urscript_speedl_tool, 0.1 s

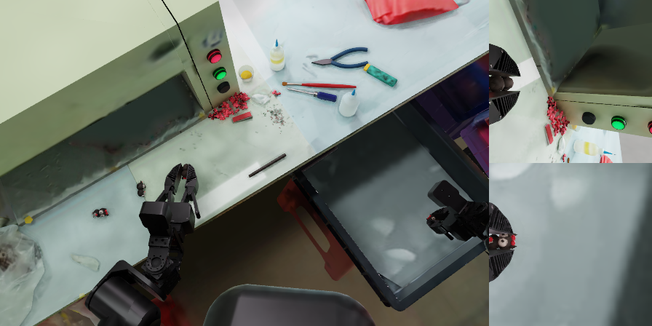R 412 1106 156, -18 97 16, 66 0 75, 17. L -215 830 234, 7 35 94, 100 0 -7, 17. Camera 878, -9 95 29, 100 10 0

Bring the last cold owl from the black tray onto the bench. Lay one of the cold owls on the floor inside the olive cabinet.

speedl(in_tool([0.000, 0.000, 0.000, 0.00, 0.00, 0.00]), a=5) # right
rq_move(255) # right
speedl(in_tool([0.015, -0.008, -0.002, 0.00, 0.03, 0.01]), a=5) # left
rq_move(255) # left
